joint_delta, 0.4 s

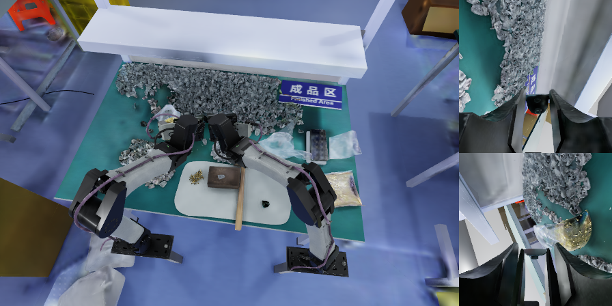R joints 49 119 91 -2 28 108, 441 108 175, 86 25 -44, -44 -9 -90, 43. L joints -25 90 53 7 -26 -106, 438 148 173, 89 6 -44, 44 6 90, 29. Camera -86 0 929, 46 3 -89, 9 -100 1

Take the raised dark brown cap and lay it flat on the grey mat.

R500500500500501500471 L500500500500501499492
